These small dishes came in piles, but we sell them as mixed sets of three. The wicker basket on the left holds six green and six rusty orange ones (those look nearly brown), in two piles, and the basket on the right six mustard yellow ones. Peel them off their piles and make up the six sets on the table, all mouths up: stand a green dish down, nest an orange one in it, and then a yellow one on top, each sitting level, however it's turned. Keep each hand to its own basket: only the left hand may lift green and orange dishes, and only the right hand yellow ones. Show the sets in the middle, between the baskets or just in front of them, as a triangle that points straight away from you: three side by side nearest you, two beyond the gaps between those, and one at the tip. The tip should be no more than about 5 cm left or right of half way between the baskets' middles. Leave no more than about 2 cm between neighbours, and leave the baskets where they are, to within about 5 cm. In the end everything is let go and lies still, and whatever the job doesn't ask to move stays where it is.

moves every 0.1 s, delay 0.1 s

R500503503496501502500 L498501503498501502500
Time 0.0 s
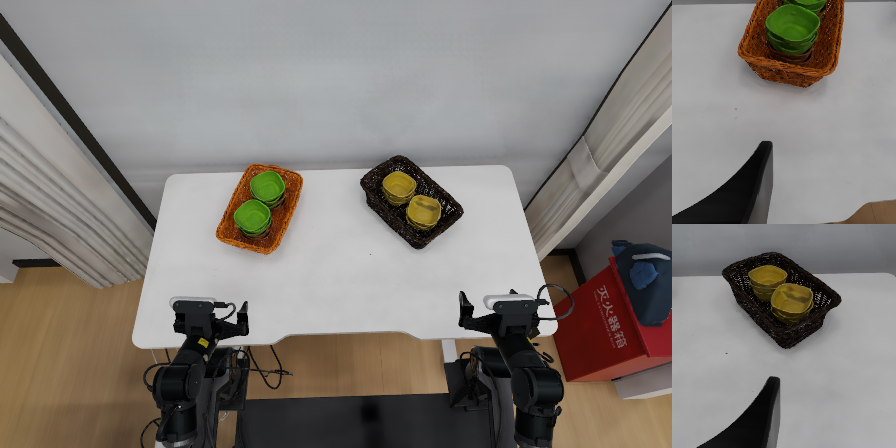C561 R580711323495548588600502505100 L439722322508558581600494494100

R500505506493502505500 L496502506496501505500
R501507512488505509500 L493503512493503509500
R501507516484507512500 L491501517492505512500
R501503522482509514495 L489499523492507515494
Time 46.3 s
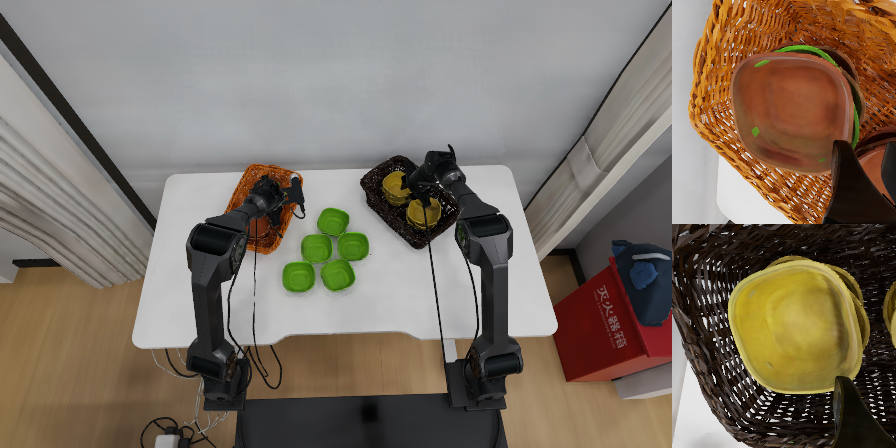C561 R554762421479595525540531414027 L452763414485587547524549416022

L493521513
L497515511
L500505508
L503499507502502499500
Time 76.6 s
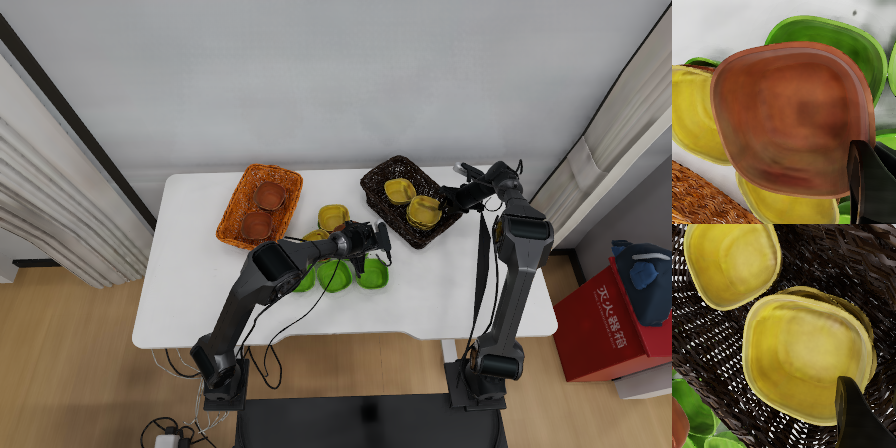C561 R581764409459590516588544483025 L511769377490594532522534409004

L501503498
L501503497
L501503497
L501503498
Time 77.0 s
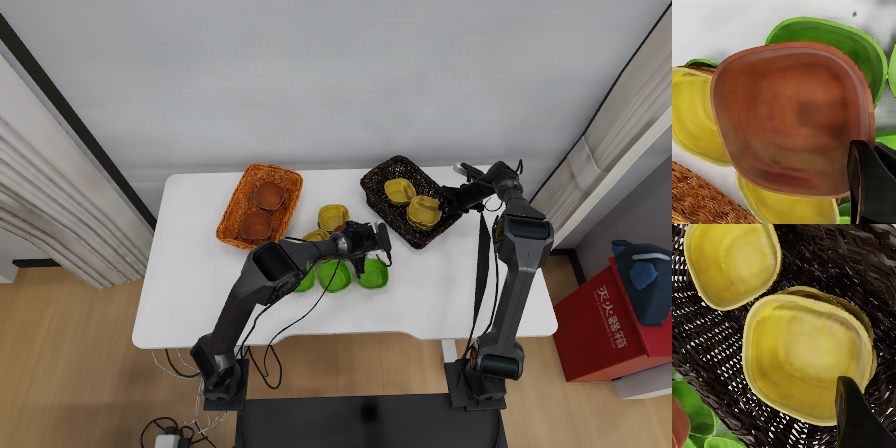C561 R581764409459590516588544483025 L511770377490594533522534409004

L500502499
hold
hold
hold
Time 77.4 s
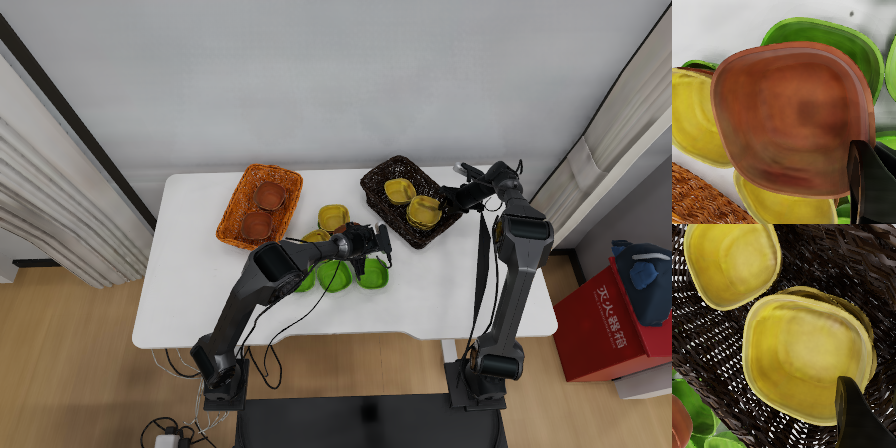C561 R581764409459590516588544483025 L511770377489594533521535409004

hold
R495507498498506498500 L504513501
R491515496496512495500 L508527502
R491517495496511496500 L507529502
R491513497498506496500 L506523503
R495505500 L505510503
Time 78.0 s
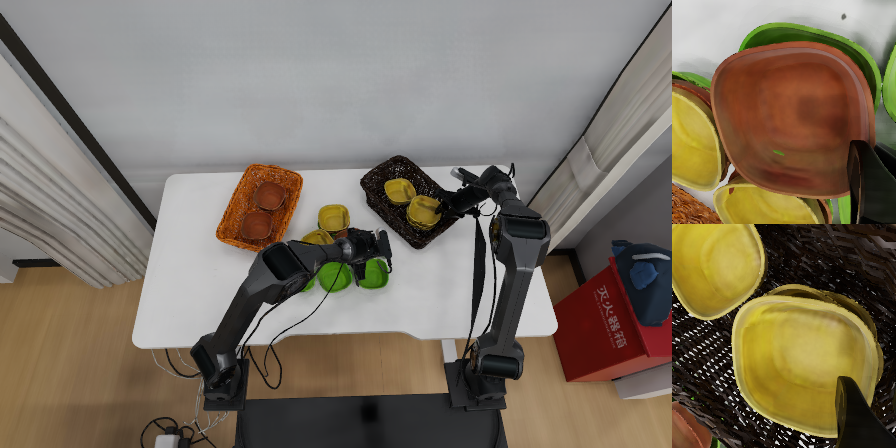C561 R579768407462591515587541472025 L512779376488594532521534408004

R498502500 L504503503
R499501499501500499496 L503500503
L502499503
R500501499501500499487 L502498502501499500514
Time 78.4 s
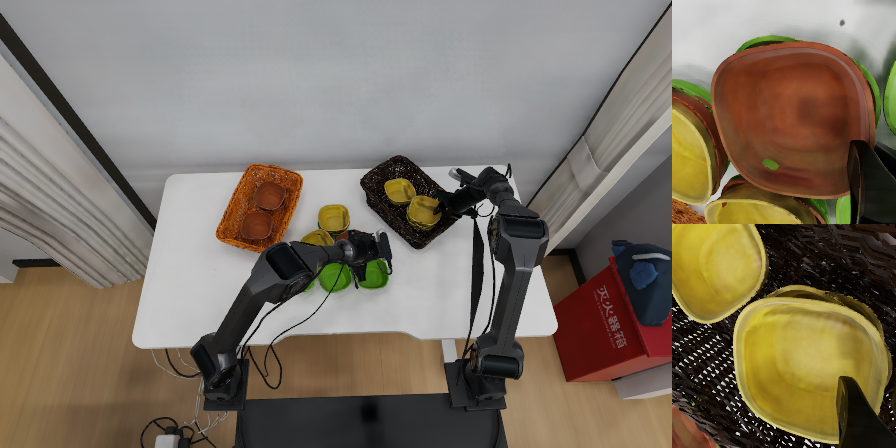C561 R578769408463592515587540471022 L512781376489594533521534408004

R499500500501499499489 L502497502501499500513
R499499500501499499484 L500486501500500500509
R499498500501499499489 L498476499
R500498500 L486461500500500500500
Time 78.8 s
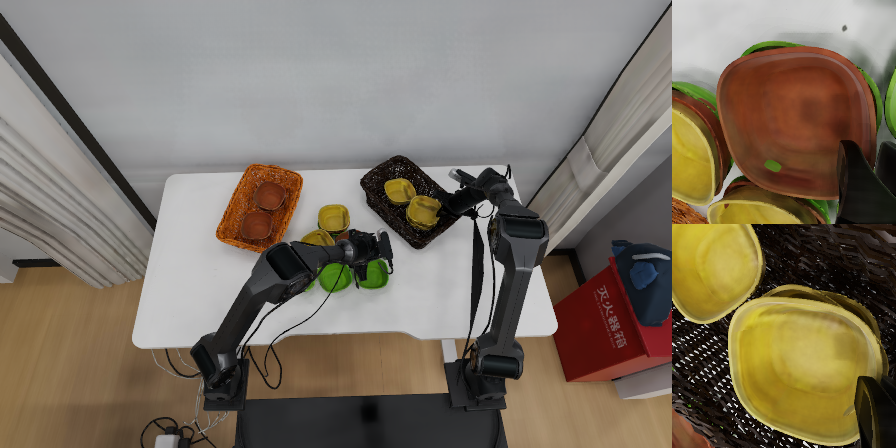C561 R579770407463592516587540471002 L513779377489594534521535409015

R500498500 L476450502
R499483499 L462451506500498501500
R498469498 L453456510
R489452494499503500499 L445464515499497502500
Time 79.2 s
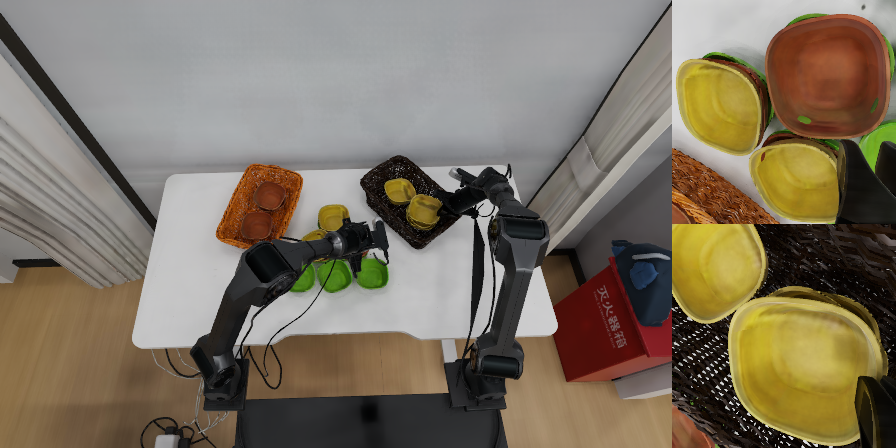C561 R579767408464592517588539472002 L507764378491593536521537409015

R481442490498506501499 L443468517
R465445484498508502499 L442474521499498502500
R454454478497510502499 L442478523
R444473472496511502499 L442484527500499501505
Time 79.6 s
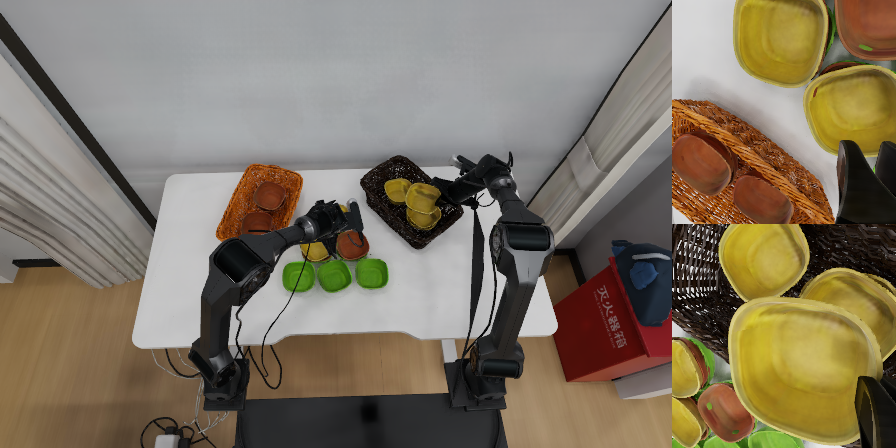C561 R572750405465592520586540467002 L490754386488593536523538410015

R439490468496512502499 L443488528500499501505
R439504469496514501499 L445495532
R440511473498515501499 L448500534500499500500
R441518475499515501499 L453507538
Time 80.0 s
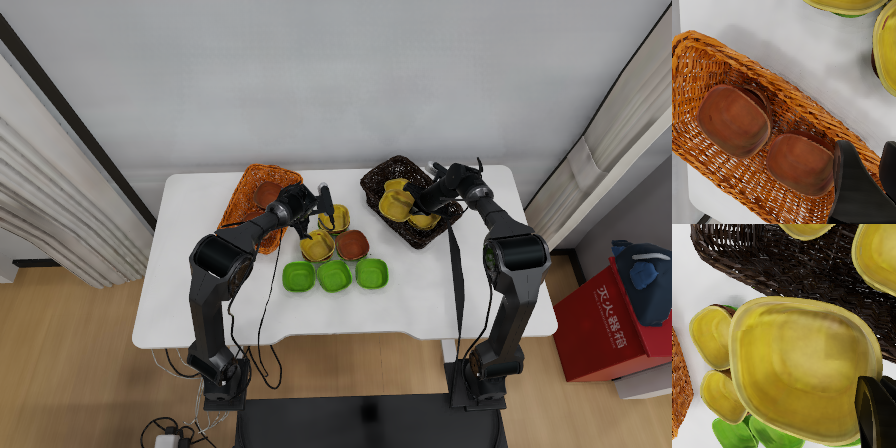C561 R551746394466592520581539456002 L471751396485592535524538411019

R442522476499515501499 L456515540501499499500
R445528478499514501499 L463527538501500499505
R447533479499513501499 L468534535501500500505
R458538484499511501499 L478535527
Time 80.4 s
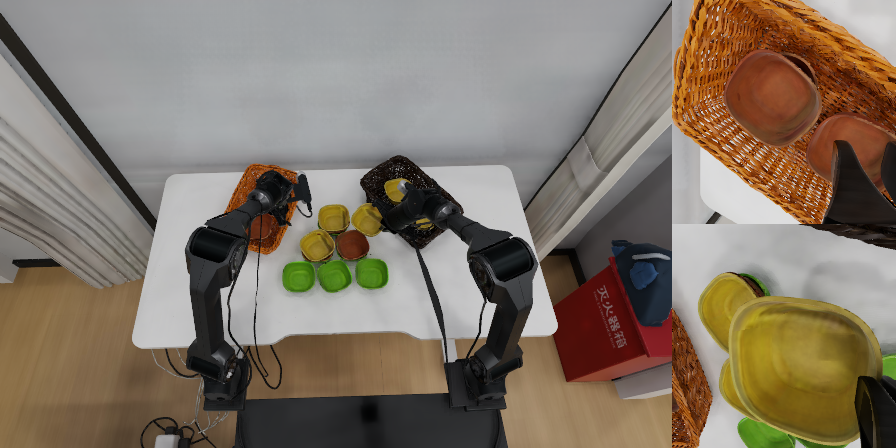C561 R531753385469592524574539445002 L456757408485592536524539411023

R468541487499509501499 L486532520
R482536493499506500499 L492523513
R491530497499504500499 L494517510
R497519500 L495508507
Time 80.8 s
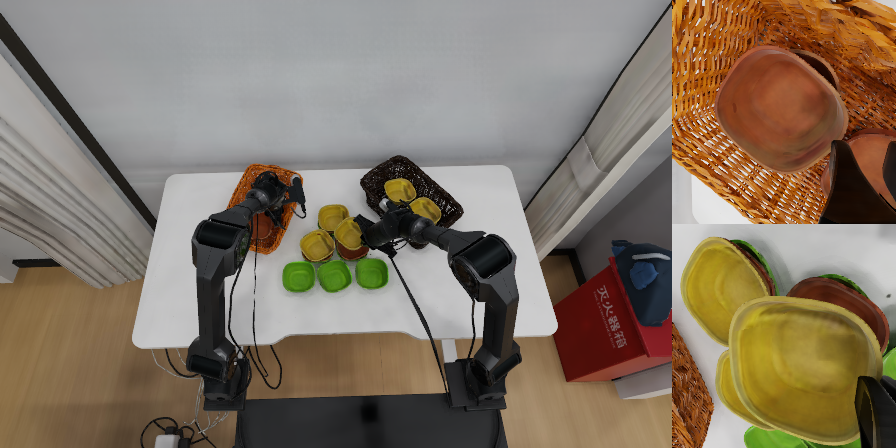C561 R521764380471592526569539439002 L453768413485592535525538411024

R499511500 L496503505
R500507500 L496500504
R500506499 L496499503
R500506499 L496499503
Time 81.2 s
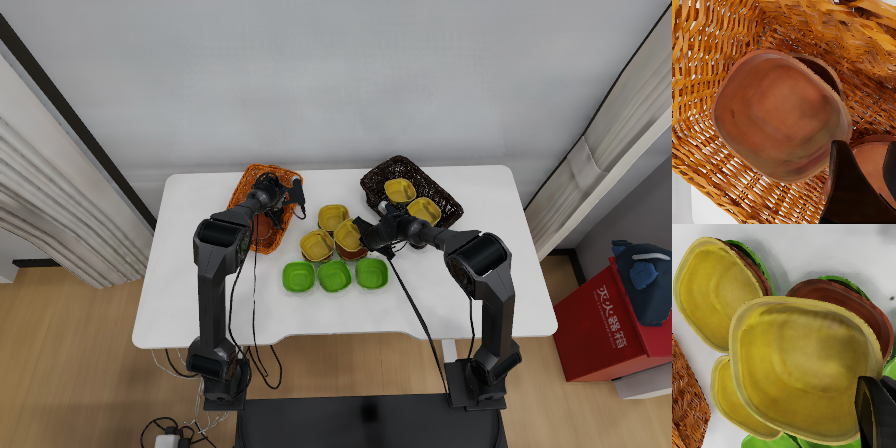C561 R520766381471592526569539439002 L452769414486592536524538411024

R500506499 L496499503
R500505499 L497499502
R500503499 L498499501
hold
hold
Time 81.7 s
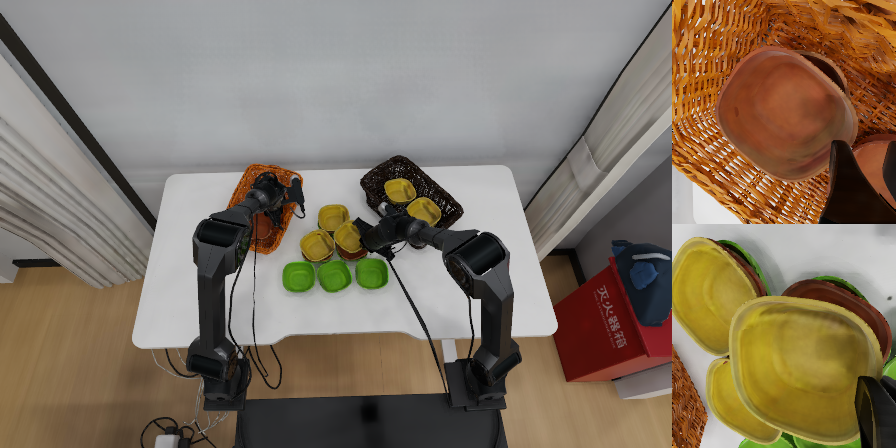C561 R521767380471592525568538438002 L452769414486592536525539411024

hold
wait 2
R503513500500500501499 L500510505501500498500
R505526500501501502499 L499520509502501497500
R505527501 L499521509502501497500
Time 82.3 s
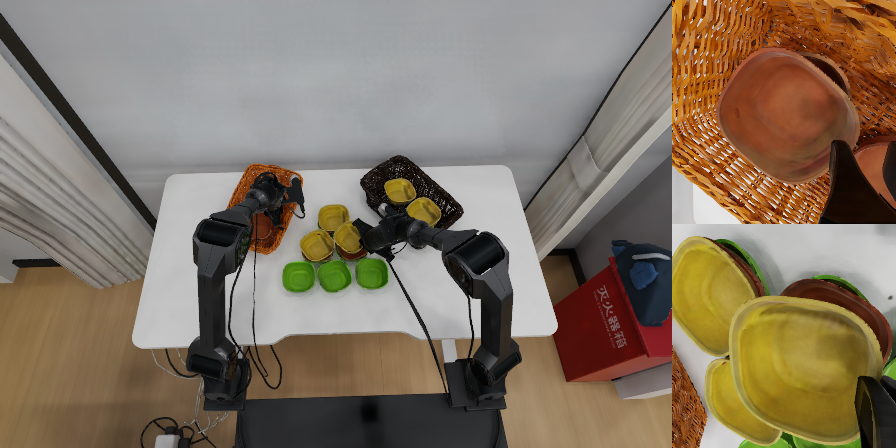C561 R520769380471592525568539438002 L452770415487592537525539411024

R504522502 L498517506
R503511504 L499508503
R503505504 L500503501
R503502503 L501501500500500500496
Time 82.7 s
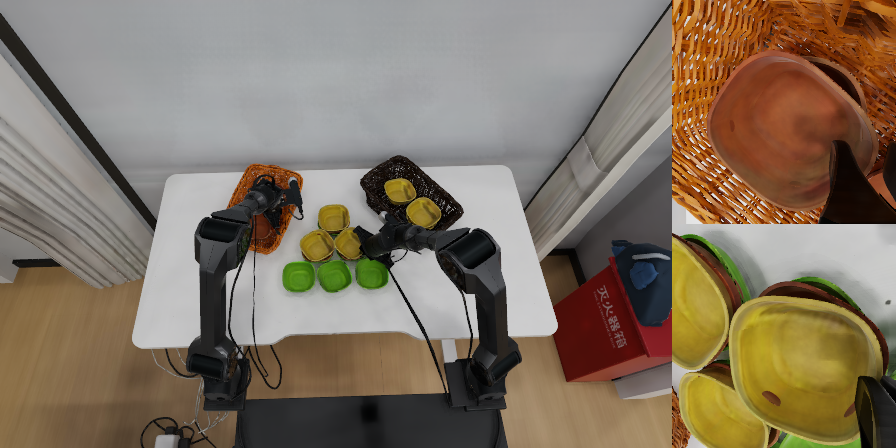C561 R521776379470592526567540438002 L451775417488592538526540412024

R503501503
R503500502500500500515 L501500500500500500487
R503499502500500500515 L501500500500500500489
R504492503500500500510 L501500500500500500484
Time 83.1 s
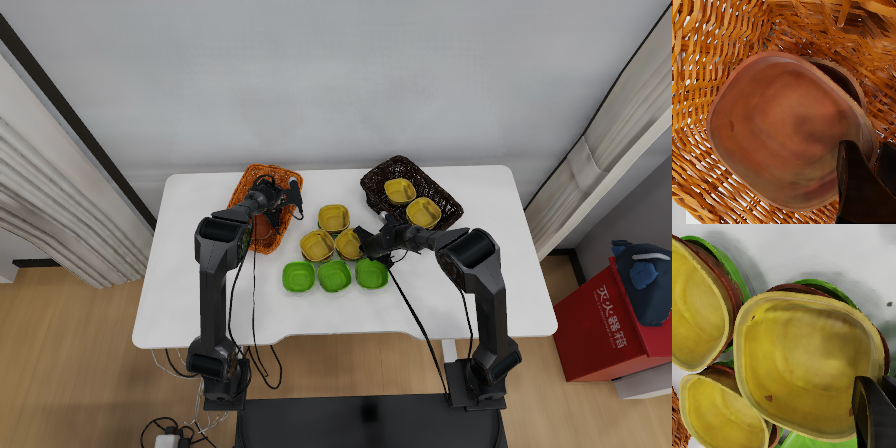C561 R521777379469592526567540438010 L451775417488592538526540412013

R505486502 L501500500500500500489
R508475505499503500500
R511466508499505500500 L501500498
R515461516498510500500 L501484496
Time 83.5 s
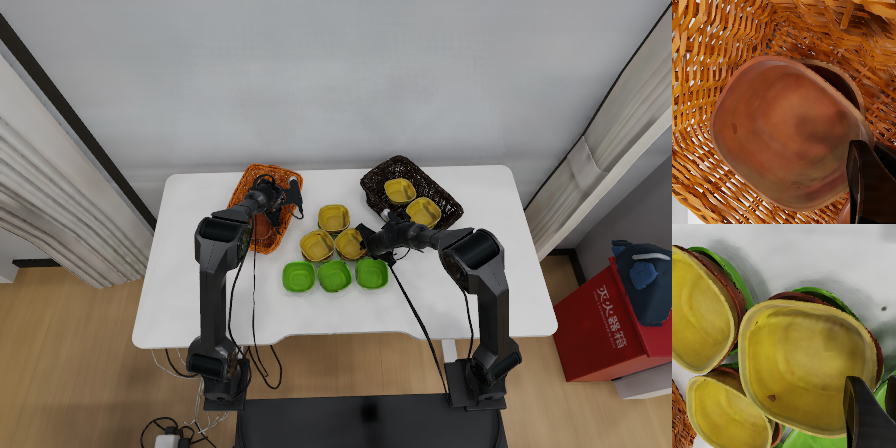C561 R523773380470592526566540436015 L451775418489592539526540412004

R517459522498512500500 L502467494
R520462527497515500500 L506447485499497500496
R522465529496516500500 L511433478499495500496
R524471531496517500500 L519434464499492499496
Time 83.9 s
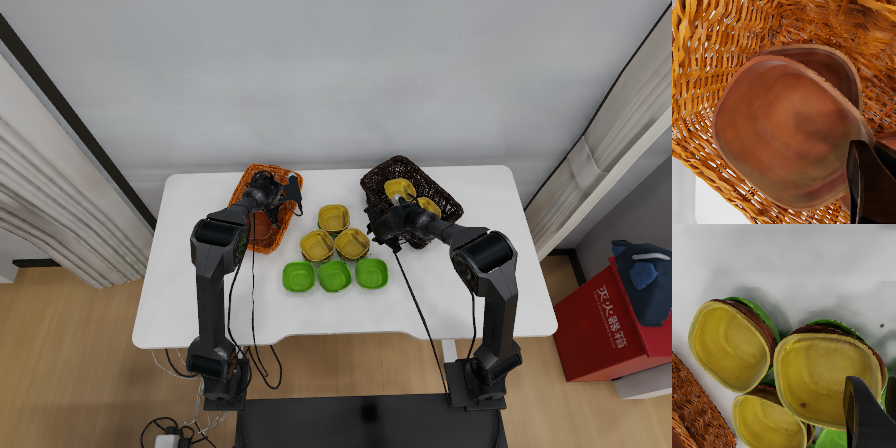C561 R528762388473592528555538426015 L451766415487592537526540412004

R525475531496517500500 L524441453498489498496
R525484532496517500506 L528460440498487498496
R526492532495517499506 L530476432497487499496
R527500533494517499500 L530494429497486500496
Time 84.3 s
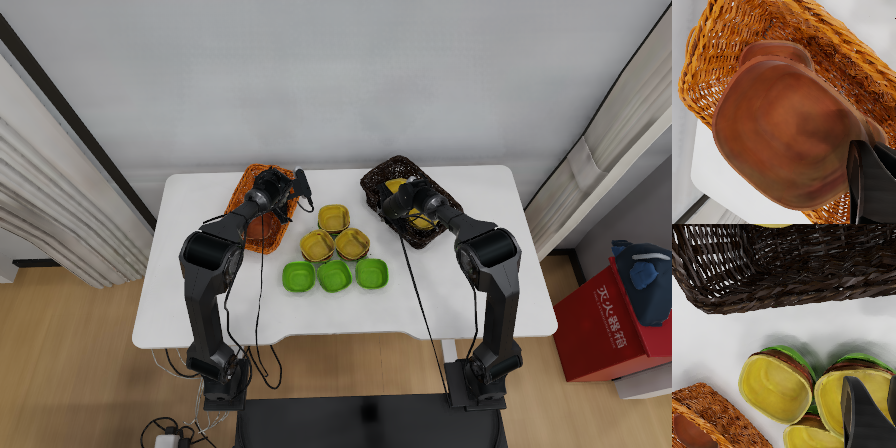C561 R535755399477593530539537416019 L460747401485592536536539415004

R527505534494517499500 L529503429497486500496
R526511533494517499500 L528514431498485500496
R526516532495517499500 L527521433498485500496
R522520527496514499500 L525531436499486500496
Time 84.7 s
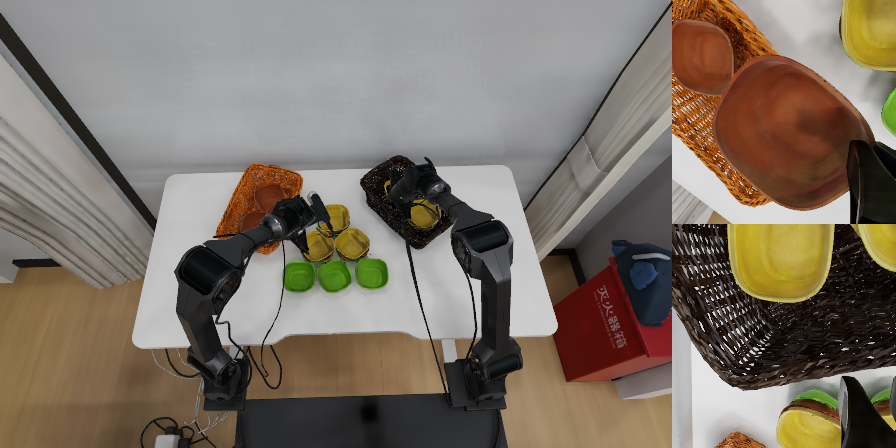C561 R542758411483594529522532408021 L471749378480593531548536420004

R519521523496512499500 L523537440499487500496
R514518517497508499505 L519541452500489499496
R511515513497506499505 L516543462500491499496
R508512508498504499500 L510537477500495499496
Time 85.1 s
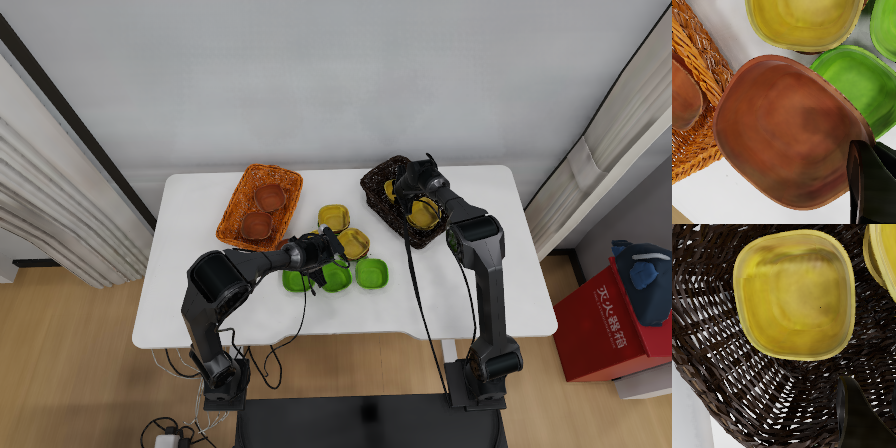C561 R547765418486595528510530405024 L478761359476593526558536426004

R506510505 L505530487500497500496
R504505502 L501517494
R504501502 L499508497
R503497502 L498503498
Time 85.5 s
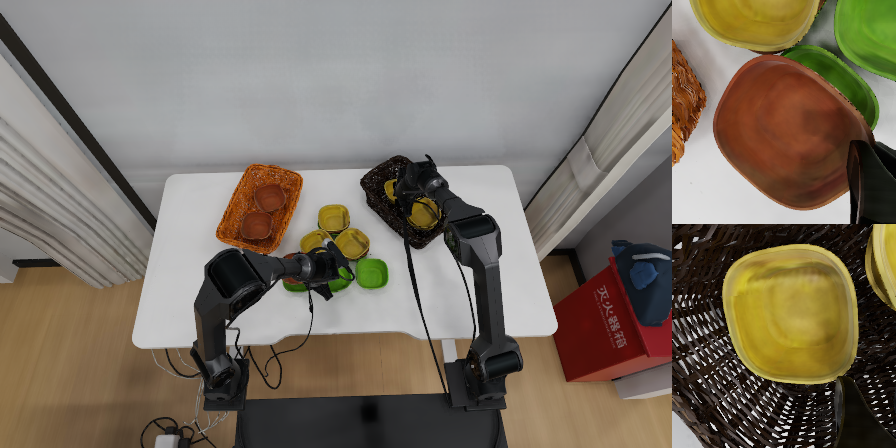C561 R548769419487596526508527404026 L481770355476594526561535429004

R503496502 L498502498
R503496502 L498501498
R503496502 L498501498
R503497501 L498501498
R502498500 L498501498
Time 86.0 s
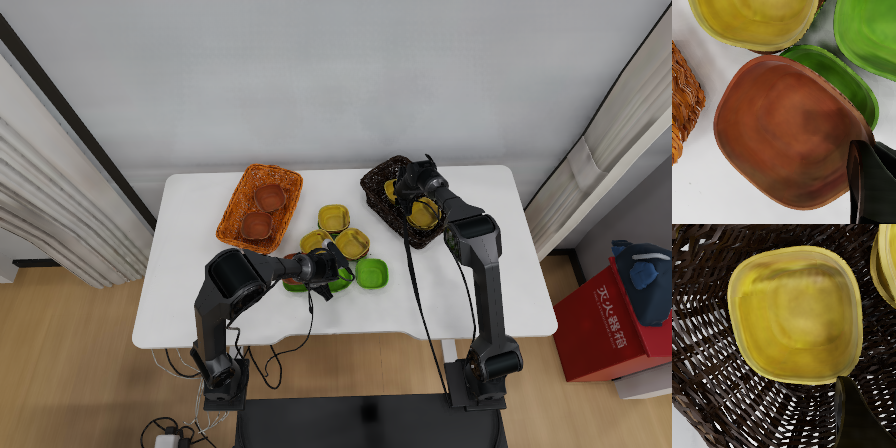C561 R548769420487595527508528404026 L481770355476594526561535429004

hold
hold
hold
hold
